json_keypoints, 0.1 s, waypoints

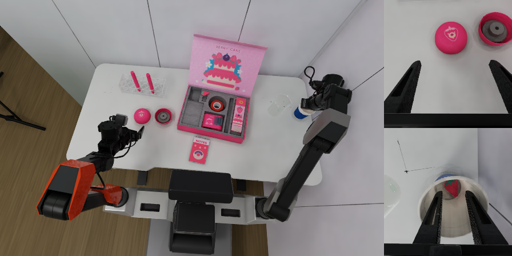R 464 -519 66, 30 -12 -95, -11 -99 9, 31. L 293 290 90, 83 -11 -55, -13 -99 0, 94. Camera -35 13 907, 39 1 -92, 7 -100 2
{"right": {"points": [427.6, -505.0, 179.2, 466.4, -493.9, 63.4, 460.9, -544.0, 67.8]}, "left": {"points": [193.5, 303.1, 156.2, 285.0, 232.9, 90.2, 300.3, 346.2, 89.8]}}

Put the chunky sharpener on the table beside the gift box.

{"right": {"points": [417.5, -496.1, 229.4, 455.5, -484.9, 113.4, 450.3, -534.6, 117.8]}, "left": {"points": [193.0, 303.6, 155.5, 284.1, 232.2, 89.7, 300.2, 346.4, 89.2]}}
